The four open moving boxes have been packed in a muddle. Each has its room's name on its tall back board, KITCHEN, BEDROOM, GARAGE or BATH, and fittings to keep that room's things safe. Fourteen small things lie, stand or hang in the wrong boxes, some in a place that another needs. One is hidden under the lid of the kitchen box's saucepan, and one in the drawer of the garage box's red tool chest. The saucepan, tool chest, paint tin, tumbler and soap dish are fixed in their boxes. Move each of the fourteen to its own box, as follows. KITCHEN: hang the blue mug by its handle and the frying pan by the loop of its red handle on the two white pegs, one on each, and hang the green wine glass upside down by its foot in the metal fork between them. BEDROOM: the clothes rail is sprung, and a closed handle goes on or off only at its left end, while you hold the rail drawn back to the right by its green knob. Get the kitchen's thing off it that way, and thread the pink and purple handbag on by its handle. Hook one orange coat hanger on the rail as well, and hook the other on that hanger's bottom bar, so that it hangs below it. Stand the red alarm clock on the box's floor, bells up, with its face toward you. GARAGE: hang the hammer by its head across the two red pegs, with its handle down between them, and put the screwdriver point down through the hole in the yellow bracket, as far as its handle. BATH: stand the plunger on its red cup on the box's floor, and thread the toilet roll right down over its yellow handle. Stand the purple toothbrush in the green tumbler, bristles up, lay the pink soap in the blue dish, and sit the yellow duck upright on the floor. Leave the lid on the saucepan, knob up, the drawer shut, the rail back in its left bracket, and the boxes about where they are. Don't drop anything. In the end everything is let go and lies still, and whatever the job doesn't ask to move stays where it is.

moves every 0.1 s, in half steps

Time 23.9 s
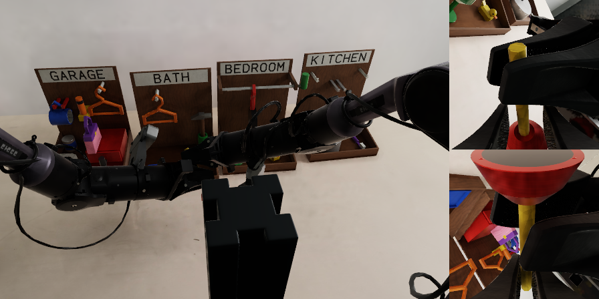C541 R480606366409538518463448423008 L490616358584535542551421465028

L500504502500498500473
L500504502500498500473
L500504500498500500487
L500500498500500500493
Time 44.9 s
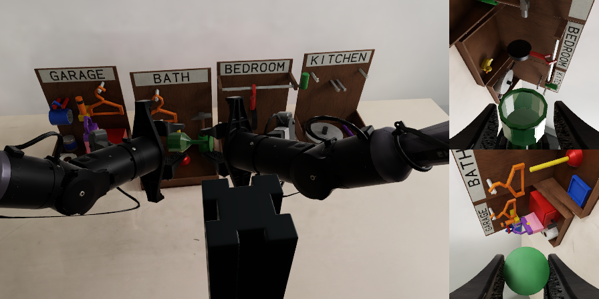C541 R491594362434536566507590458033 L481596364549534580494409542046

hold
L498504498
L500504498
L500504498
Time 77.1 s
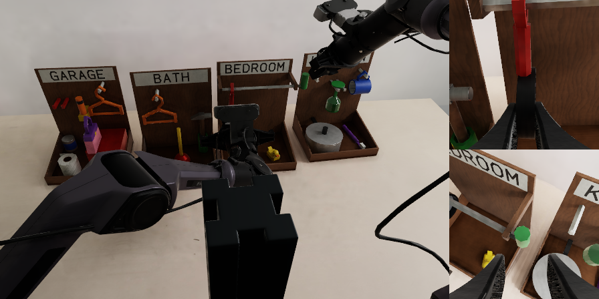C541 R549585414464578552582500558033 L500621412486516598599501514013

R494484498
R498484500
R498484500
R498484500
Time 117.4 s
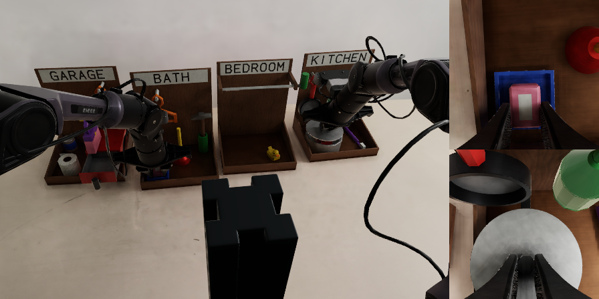C541 R563628421493587549599500514013 L457640388496594533599500513023

R500484498
R502484498
R500486498
R502490500
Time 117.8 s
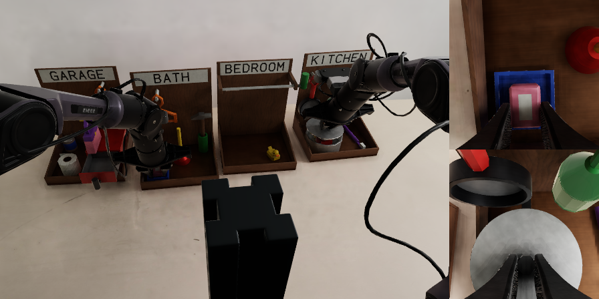C541 R563626420493587549599500514013 L457640388496594533599500513023

R502496500
hold
hold
hold
R503504486500506498490 L502500500498500500520
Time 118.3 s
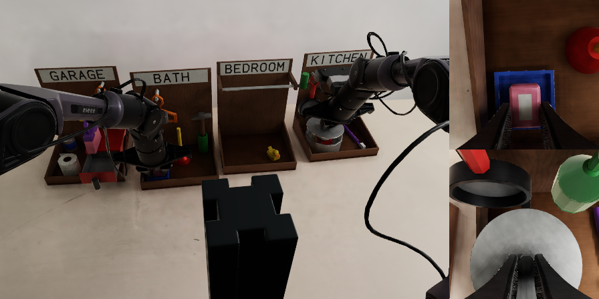C541 R563626420493587549599500514013 L457640388496594533599500513026

R504508474498512498490 L502498500498500500520
R503504450498522500490 L500498500500500502513
R502498436498528500490
R499494428502532500490 L500484494
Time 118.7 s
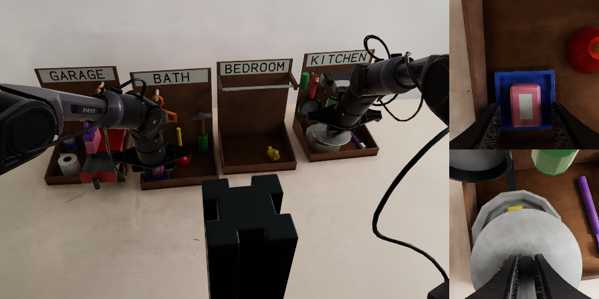C541 R566625412501588548600499501013 L457640388496594533599500513042

R499494426504534500490 L501468490498498500500
R499502424504532502490 L505446486500500498500
R499512424504530504490 L511426485504502494500
R499528426502528504490 L508420474509504489500
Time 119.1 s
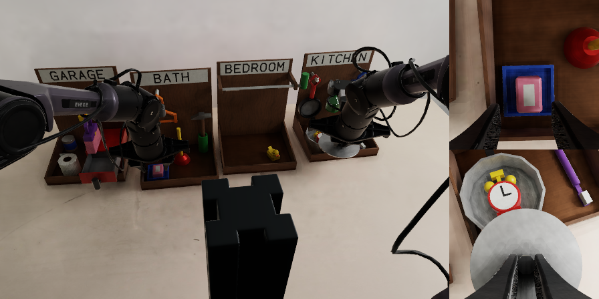C541 R566624399511587548598498481013 L457633386496594533599499513042

R496542430500528504490 L503428460511508483500
R498554434498528504490 L494454441520512475490
R500562436496526504490 L492470435530514468490
R499548456498520504490 L472484444542508469494
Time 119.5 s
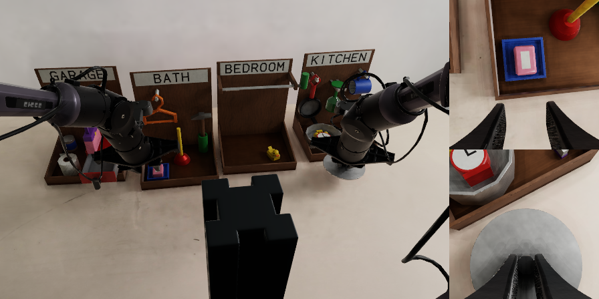C541 R568631389518587545594499465013 L455627376510590542599486506033

R498532474500514502490 L455488453548500471500
R495520488500506502490 L442498464551494483500
R493518490 L434504468551490491500
R493518490 L428502473552486507500
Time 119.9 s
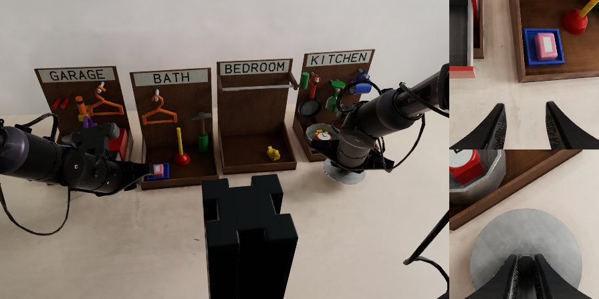C541 R568632388520587546591501459013 L446630368517576563597475504032

R495518488 L419494479553484517500
R495518488 L413490480552484531500
R495518488 L417488479550488539500
R497516490 L435490482540492539500
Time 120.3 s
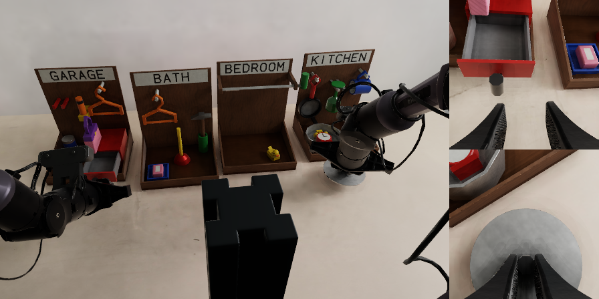C541 R568633387519587545592501460013 L433630365501559581599489506032

R496512494 L451494485528494534500
R498508498 L472494492517496521500
L486494495509498511500
L494496496
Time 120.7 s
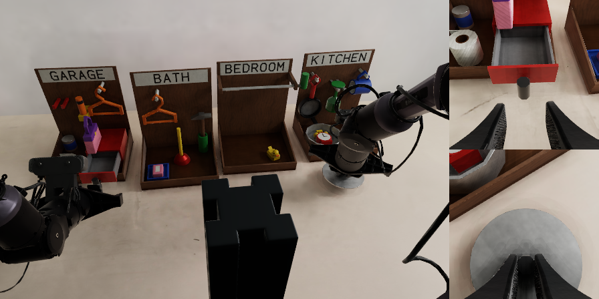C541 R567634386519588544592500461013 L428629364493550586600499508032

L496500496
L498502496
L498502496
L498500496
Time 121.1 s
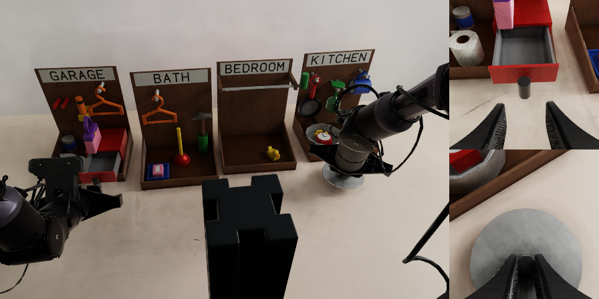C541 R567634386519588544592500461013 L428630364493550586600500508032

hold
hold
hold
hold
R500520498 L498502526502500498500
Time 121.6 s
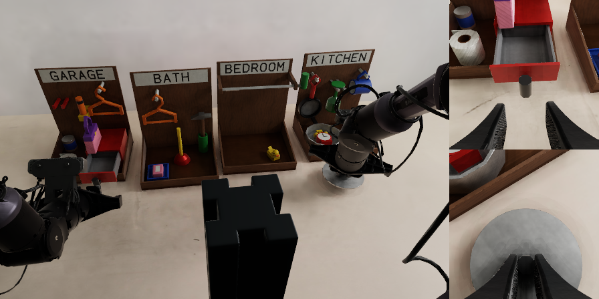C541 R567634386519587544592500461013 L427630363493550586600501508032

R500540496496500498490 L495504552506498496500
R498538496498500500490 L494512568506498496500
R498528500 L497518572506500496500
R498512502 L499520552502502498500
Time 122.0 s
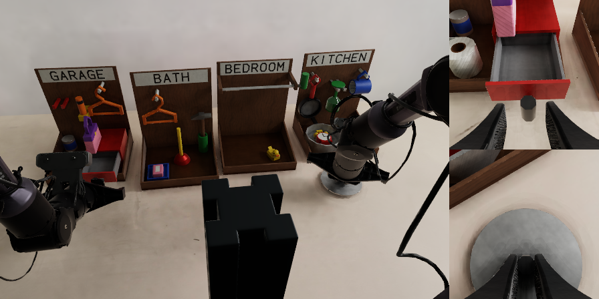C541 R567640386519588544592499461013 L426633372492549587600501509032

L500520532
L501512514498500500500
L502506506
L502500506
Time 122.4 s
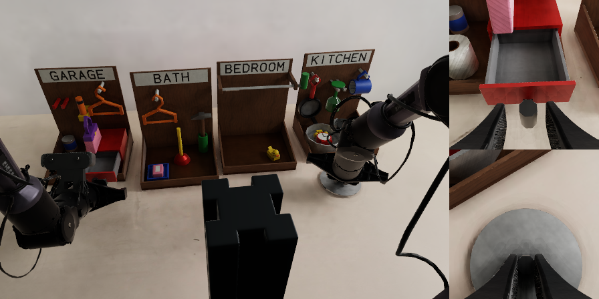C541 R567640386519588544592499461013 L426636374492550586600501508032

L500500506
L500498506500500498475
L502498506500500498475
L502498506500500498487
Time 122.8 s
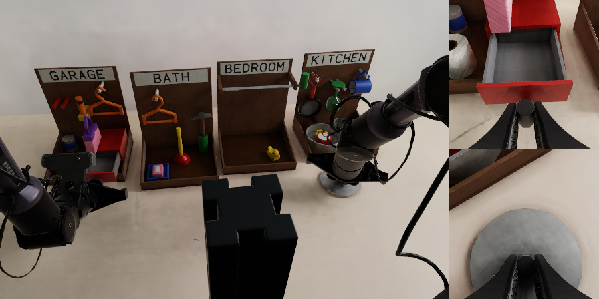C541 R567640386519588544592500461013 L426636374493550586600501508013

L500498506500500498495
L500498506500500498495
L502498506500500500494
L500498504
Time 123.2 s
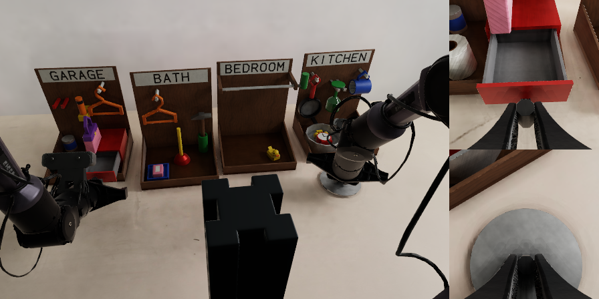C541 R567640386519588544592500461013 L426636374493550586600501508013

hold
hold
hold
L501504508498502500490
L501508514496502502490
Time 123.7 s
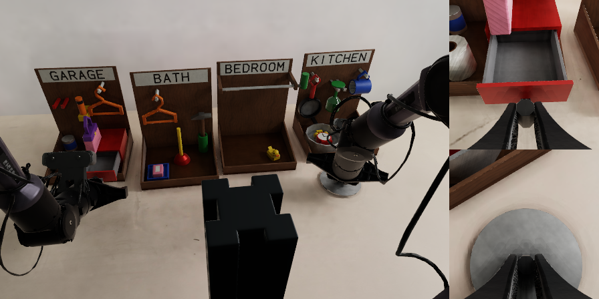C541 R567640386519588544592500461013 L426636375493550586600501508013

L498506530
L497506542
L497506548
L497506546
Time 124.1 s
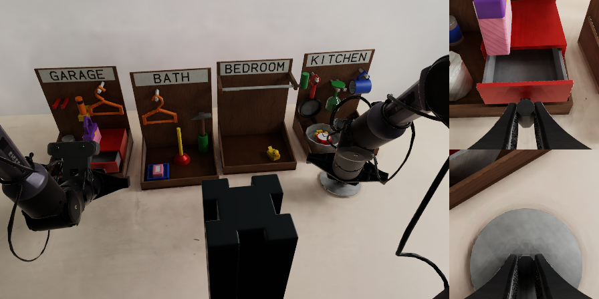C541 R567640386519588544592500461013 L426636382493550586600501508013

L498506530
L498506526
L498506524
L498506524
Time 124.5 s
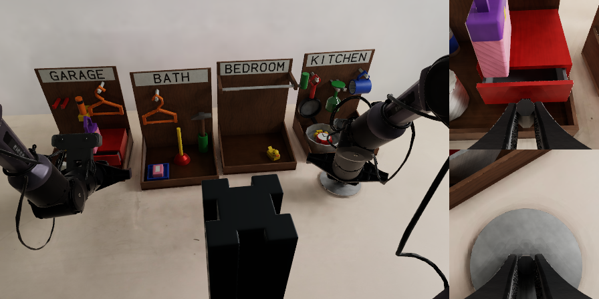C541 R567640386519588544592500461013 L425636388493551586600501508013

L499506520
L499506516
L499504512498502500490
L497502512500500500490
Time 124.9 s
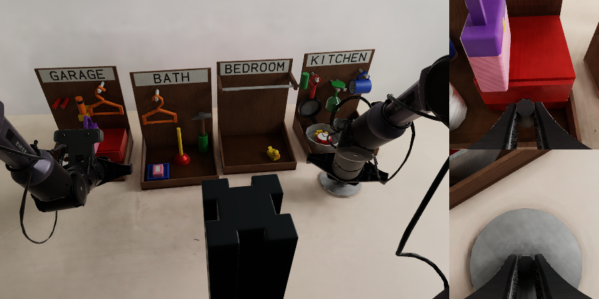C541 R567640386519588544592500461013 L425636391493551586600500508013

L497502514
L497500512
L497498512502500500490
L497498508
